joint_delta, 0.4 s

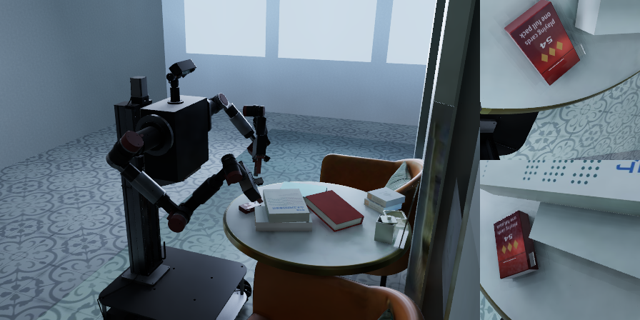R joints 136 -101 -92 -91 39 114 -2, 433 -41 153, 13 69 -72, 60 -63 -49, 70. L joints -123 -71 136 -141 -54 106 -111, 358 173 157, 11 -50 -86, 42 -76 50, 70. Torso joints 456. Base. Head 0 51. Camera 988 -1615 909, -35 87 -34, 93 37 0

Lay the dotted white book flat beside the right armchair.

B520503500 E500500
